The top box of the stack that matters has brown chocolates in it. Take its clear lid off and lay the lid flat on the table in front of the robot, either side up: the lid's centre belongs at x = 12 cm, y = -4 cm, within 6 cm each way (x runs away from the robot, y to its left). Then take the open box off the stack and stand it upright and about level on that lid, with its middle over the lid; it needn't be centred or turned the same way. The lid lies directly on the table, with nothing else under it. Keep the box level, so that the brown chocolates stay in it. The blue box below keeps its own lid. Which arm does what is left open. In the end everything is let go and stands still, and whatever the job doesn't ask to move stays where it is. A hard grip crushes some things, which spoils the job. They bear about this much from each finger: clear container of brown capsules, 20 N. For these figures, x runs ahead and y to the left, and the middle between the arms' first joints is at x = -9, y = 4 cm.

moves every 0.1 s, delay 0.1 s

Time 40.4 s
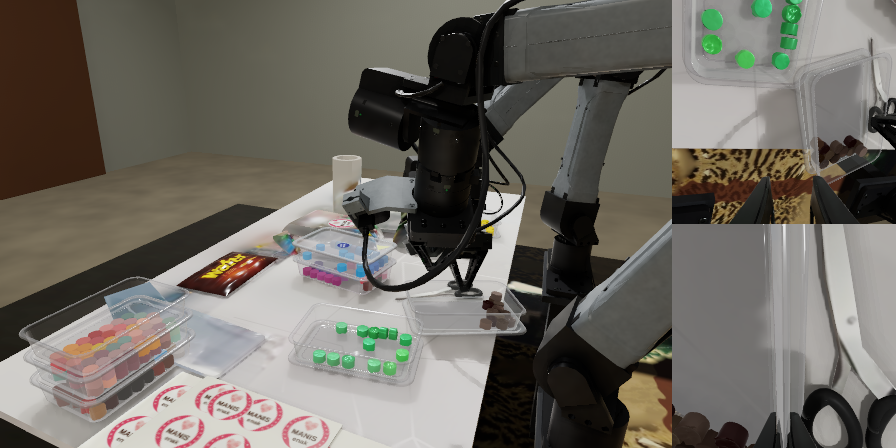C520 R551596427499598481500519598005 L526561382508590542506457590019

R500502502
R501502502
R501502502
R501502502
R500500500500500500500
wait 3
R500500500500500500524
R500500500500500500523
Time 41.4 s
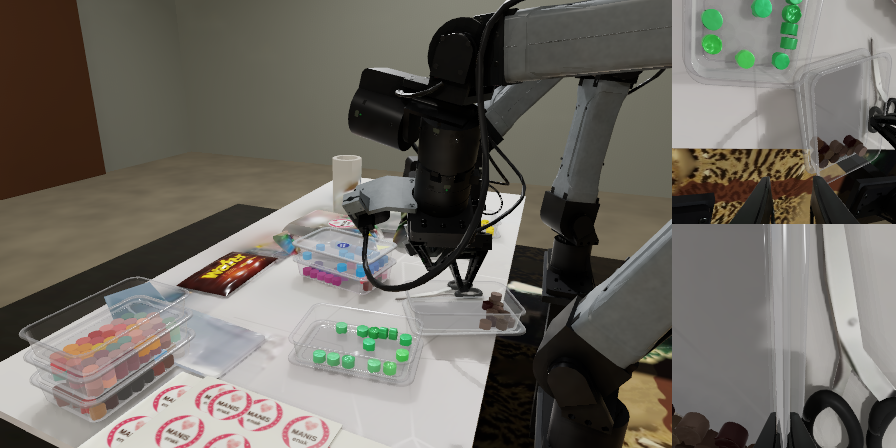C520 R551596427499598481500519598010 L526561382508590542506457590019

R500500500500500500514
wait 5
R499494501
R499489503
R498477506
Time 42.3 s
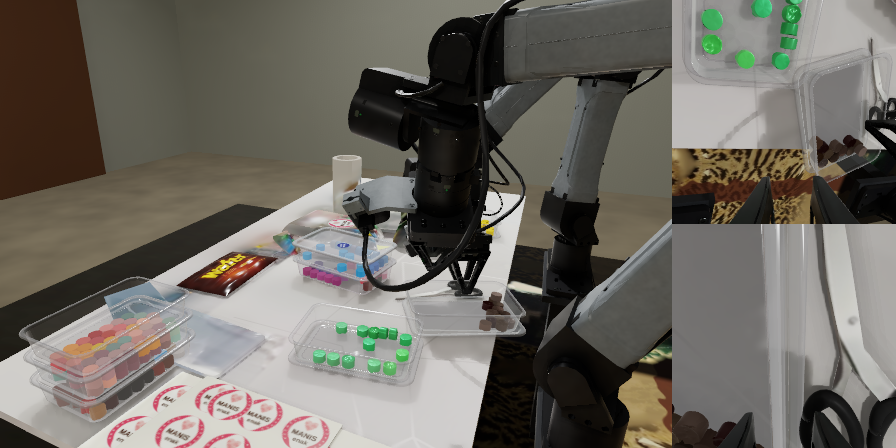C520 R551596427500598481500519598028 L526561382508590542506457590019

R498465509
R497449513
R501441516
R506441517
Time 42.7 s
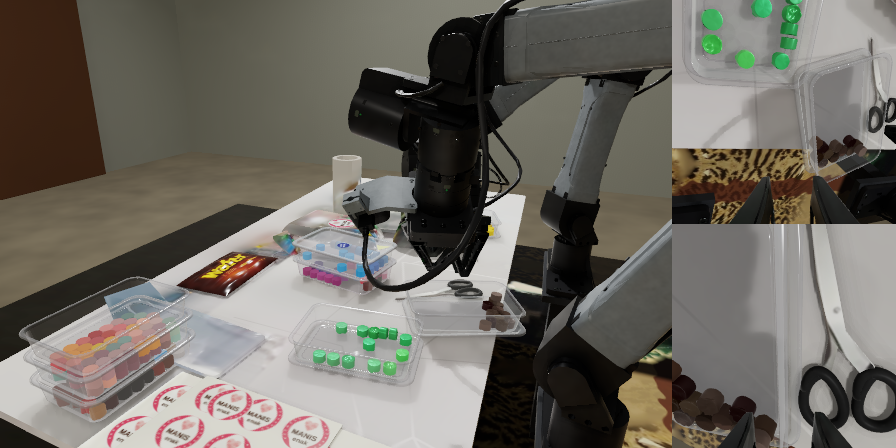C520 R550586429497598481501519598028 L526561382508590542506457590020

R511445516500498497500
R514456513500497496500
R515465510500497496500
R513478506500497497500
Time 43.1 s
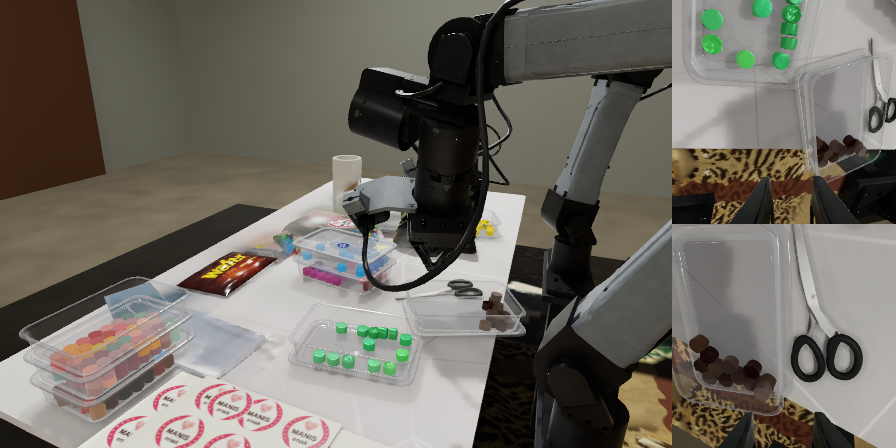C520 R549571433497598481501519598028 L526561382508590542506457590020

R510486503
R506491502
R503492502
R501492502
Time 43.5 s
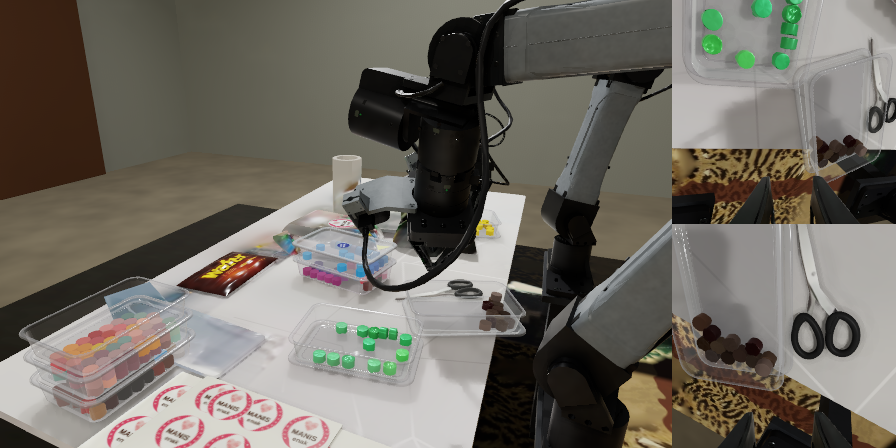C520 R552568434501598481501519598028 L526561382508590542506457590020

R500492502
R499492502
R499495502
R500498501
